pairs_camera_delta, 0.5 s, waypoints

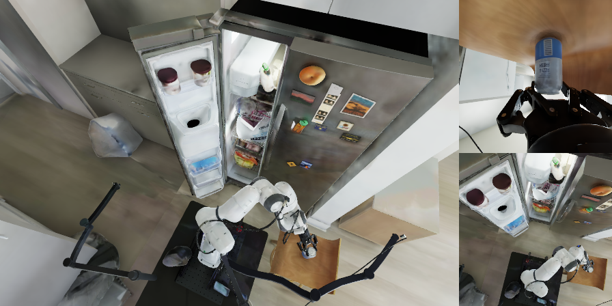R 547 663 1469, 37 93 -4, 90 -35 27, 67. Camera 2299, 0 -53 -85

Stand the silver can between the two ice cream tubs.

position x=-44 y=-192 z=-110 rotation rx=+9.6 ry=-19.2 rz=-5.2 grip=-40
